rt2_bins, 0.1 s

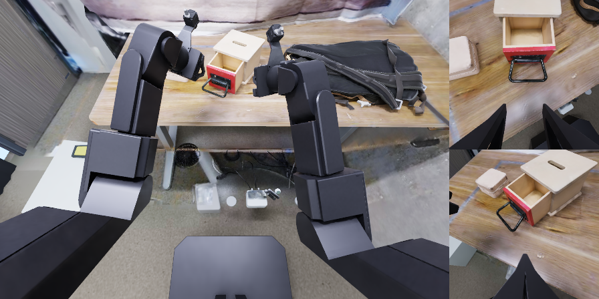R 632 -61 172, 71 39 -59, 39 -91 -13, 0. L 676 107 170, 56 -31 -77, -49 -87 -1, 42. Base. Camera 218 24 509, 50 0 -87, 0 -100 0

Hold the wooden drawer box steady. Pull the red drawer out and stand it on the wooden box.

0 128 128 128 128 128 128 255 128 128 128 128 128 128 149 132 127 128
